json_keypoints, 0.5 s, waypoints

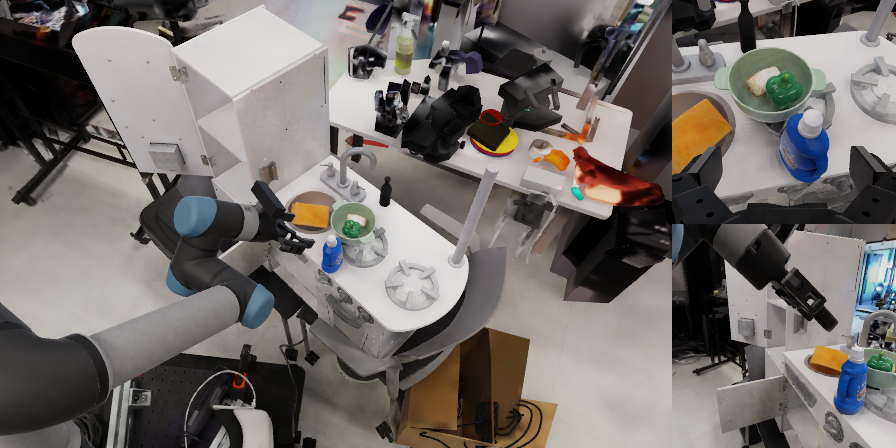R 611 -177 437, 50 -53 -69, -69 -72 6, 85. Camera 47 -404 1304, 56 14 -81, 24 -97 -1
{"arm": {"points": [551.8, -112.8, 519.4, 647.6, -138.8, 434.1, 575.2, -214.5, 440.3]}}

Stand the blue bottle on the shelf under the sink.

{"arm": {"points": [551.0, -112.7, 452.8, 658.0, -154.2, 389.6, 581.7, -226.0, 394.7]}}
